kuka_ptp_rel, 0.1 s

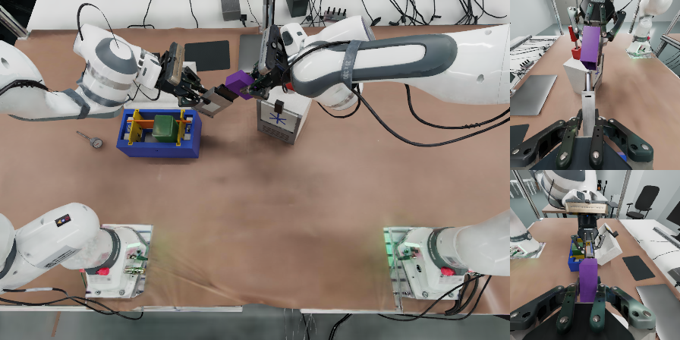R joints 6 20 48 -114 44 168 -78, 455 71 306, 14 74 -66, 99 -13 7, 31. L joints 35 3 -55 -134 -64 135 117, 465 206 232, 0 -72 -69, -100 0 0, 25. Camera -16 32 933, 31 2 -95, 0 -100 -2

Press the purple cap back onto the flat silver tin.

R: PTP_REL {A1 0.55, A2 0.64, A3 -0.31, A4 0.39, A5 -0.61, A6 0.35, A7 0.42}
R: GRIP(0.0)
L: GRIP(0.0)
